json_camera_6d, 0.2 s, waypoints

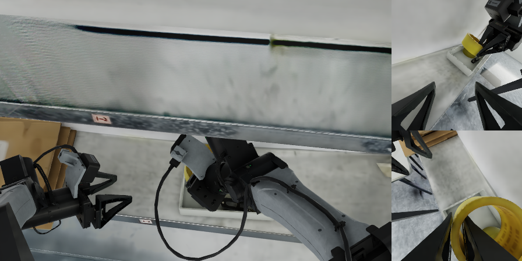R -4 103 879, -49 17 86, 52 -73 44, 19. L -157 118 886, 84 -17 51, 53 48 -70, 72. Camera 899, -5 -52 -85
{"right": {"position": [-0.004, 0.103, 0.879], "rotation": [-0.698, -0.664, -0.267, 0.523, -0.728, 0.443], "gripper": 0.019}, "left": {"position": [-0.157, 0.118, 0.886], "rotation": [0.124, -0.862, -0.492, 0.526, 0.477, -0.704], "gripper": 0.072}}

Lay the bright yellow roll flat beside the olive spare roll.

{"right": {"position": [-0.006, 0.111, 0.892], "rotation": [-0.722, -0.666, -0.189, 0.524, -0.704, 0.479], "gripper": 0.000}, "left": {"position": [-0.158, 0.118, 0.887], "rotation": [0.133, -0.856, -0.499, 0.517, 0.489, -0.702], "gripper": 0.072}}
